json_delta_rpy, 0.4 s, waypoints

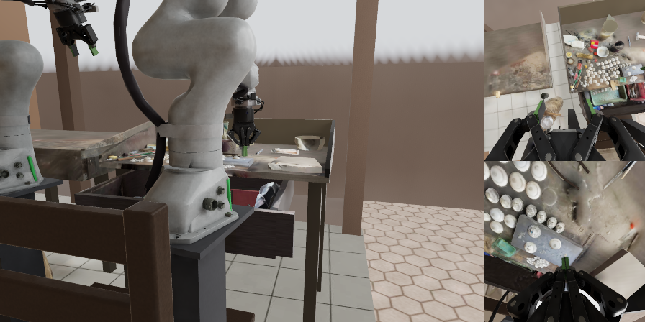R 512 -196 44, -1 -2 -100, 67 -74 1, 0. L 348 359 396, 49 2 -87, 0 -100 -2, 88. Camera -576 -656 261, 90 39 -21, 40 -92 0

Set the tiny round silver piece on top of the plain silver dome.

{"right": {"position": {"x": 6.6, "y": 3.1, "z": -12.9}, "rotation": {"roll": 0.9, "pitch": -0.3, "yaw": 1.4}}}
